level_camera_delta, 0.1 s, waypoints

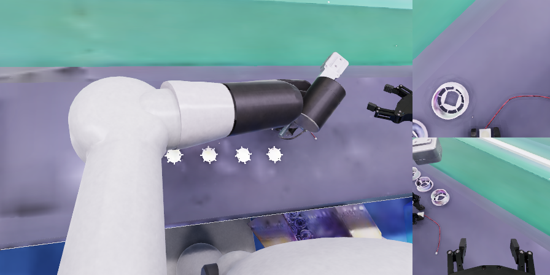R 549 570 269, -55 57 60, 74 0 68, 69. L 320 686 230, 14 97 18, 80 0 -60, 28. Camera 707, 19 95 25, 98 -20 0

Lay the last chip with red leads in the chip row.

R501501499500500500501 L500483501501502499501
